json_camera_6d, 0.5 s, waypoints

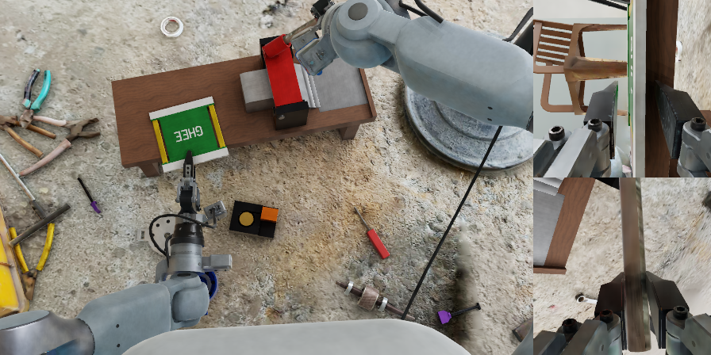R 104 -302 1005, -10 -35 93, -58 -74 -34, 15. L -161 -42 1117, -1 -96 30, 0 30 96, 25. Camera 1197, 0 -29 -96
{"right": {"position": [0.104, -0.302, 1.005], "rotation": [-0.806, 0.579, 0.127, -0.583, -0.737, -0.343], "gripper": 0.015}, "left": {"position": [-0.161, -0.042, 1.117], "rotation": [1.000, -0.012, 0.002, 0.002, 0.295, 0.955], "gripper": 0.025}}

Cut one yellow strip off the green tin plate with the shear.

{"right": {"position": [0.104, -0.302, 1.005], "rotation": [-0.806, 0.579, 0.126, -0.583, -0.737, -0.342], "gripper": 0.000}, "left": {"position": [-0.158, -0.053, 1.104], "rotation": [1.000, -0.004, 0.000, 0.002, 0.295, 0.955], "gripper": 0.000}}
